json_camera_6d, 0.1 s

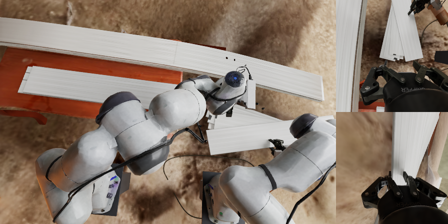R 690 214 1220, -19 -33 92, -7 -93 -35, 45. L 326 -36 967, 25 23 94, -12 97 -21, 88. Camera 948, 0 -28 -96
{"right": {"position": [0.690, 0.214, 1.220], "rotation": [-0.979, 0.133, -0.156, -0.071, -0.935, -0.349], "gripper": 0.045}, "left": {"position": [0.326, -0.036, 0.967], "rotation": [0.960, 0.057, -0.275, -0.117, 0.971, -0.209], "gripper": 0.088}}

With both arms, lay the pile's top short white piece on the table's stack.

{"right": {"position": [0.689, 0.221, 1.209], "rotation": [-0.977, 0.141, -0.160, -0.079, -0.937, -0.341], "gripper": 0.005}, "left": {"position": [0.324, -0.036, 0.969], "rotation": [0.960, 0.058, -0.276, -0.118, 0.971, -0.209], "gripper": 0.088}}
